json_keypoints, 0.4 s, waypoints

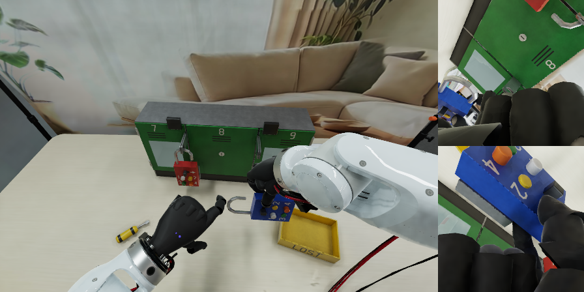R 409 -117 181, -30 24 -92, -95 1 31, 21, tips -4 -137 189, -4 -166 188, -20 -127 109, -5 -129 101, 11 -124 92. L 381 39 174, 55 -34 -77, 68 -36 64, 94, tips -63 75 188, -55 183 194, -34 122 110, -15 126 105, -3 128 97. Camera 161 -12 613, 71 1 -70, 0 -100 -1
{"right": {"points": [445.0, -146.4, 291.7, 428.8, -117.5, 174.5, 389.6, -116.9, 187.3], "thumb": [-3.7, -137.4, 188.7], "index": [-3.6, -165.8, 188.4], "middle": [-19.8, -126.9, 109.2], "ring": [-4.9, -128.9, 101.0], "little": [11.0, -124.3, 92.3]}, "left": {"points": [315.8, 79.6, 265.8, 420.1, 19.0, 210.3, 342.8, 59.8, 137.3], "thumb": [-63.0, 75.0, 187.8], "index": [-55.3, 183.4, 194.3], "middle": [-33.5, 122.3, 109.9], "ring": [-14.7, 126.0, 104.5], "little": [-2.8, 128.1, 97.1]}}

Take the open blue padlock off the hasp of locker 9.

{"right": {"points": [427.1, -134.4, 259.2, 377.8, -96.6, 156.0, 360.5, -97.9, 165.8], "thumb": [-4.1, -137.6, 188.8]}, "left": {"points": [324.3, 99.2, 272.0, 421.1, 30.4, 212.2, 337.8, 68.4, 143.4], "thumb": [-61.8, 75.8, 188.3], "index": [-54.1, 182.5, 194.3]}}
